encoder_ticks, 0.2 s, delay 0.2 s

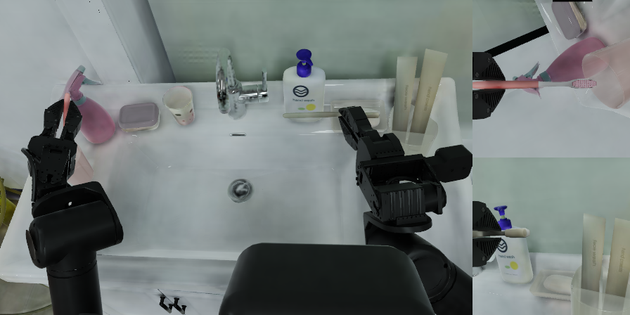R joints -14 -27 43 -135 -95 -45 -58, 507 -74 197, 90 26 -35, -37 1 -93, 9. L joints -2 23 23 -137 162 -60 27, 518 492 221, 95 21 -22, -9 89 45, 11. Camera -2 6 879, 51 16 -84, 8 -99 -13
1890,1743,2532,509,970,1535,1383,9,2030,2307,2306,484,3894,1364,2357,11

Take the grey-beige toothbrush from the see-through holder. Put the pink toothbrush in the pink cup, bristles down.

1890,1743,2532,509,970,1535,1383,0,2099,2228,2338,561,3880,1526,2335,0
